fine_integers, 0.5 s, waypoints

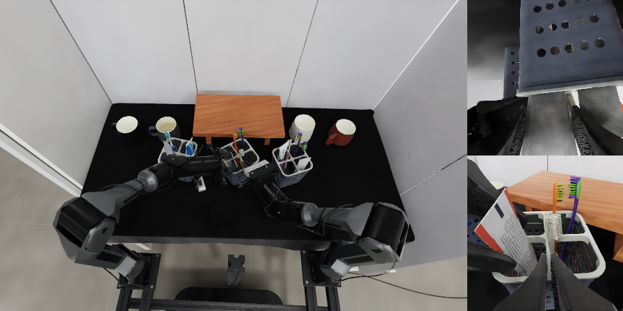R 295 -54 142, 84 43 -33, 46 -89 0, 3. L 295 -6 157, 35 -80 -49, 93 35 9, 45. Camera -95 10 883, 50 -2 -87, -1 -100 2
29466,-5383,14153,-22926,-5599,-16321,259,29485,-616,15663,12649,17352,-6363,4497

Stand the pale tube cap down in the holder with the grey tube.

29382,-5432,13582,-23168,-5658,-16063,276,29421,-603,15072,12706,17482,-6359,0
